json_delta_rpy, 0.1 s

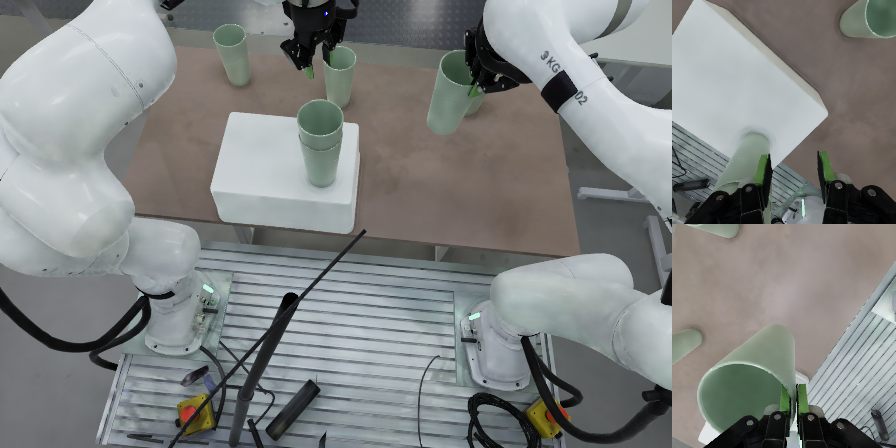R 299 -204 402, 8 5 -100, -87 -49 -9, 4. L 369 88 355, 6 -5 -100, 72 -69 8, 42. Camera -270 2 974, 43 3 -90, 10 -100 2

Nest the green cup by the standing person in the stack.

{"right": {"position": {"x": -1.8, "y": 4.9, "z": 4.3}, "rotation": {"roll": -0.2, "pitch": 0.1, "yaw": 0.6}, "grip": 0.00}, "left": {"position": {"x": 6.2, "y": -0.2, "z": -5.4}, "rotation": {"roll": 0.0, "pitch": 0.2, "yaw": 0.2}}}
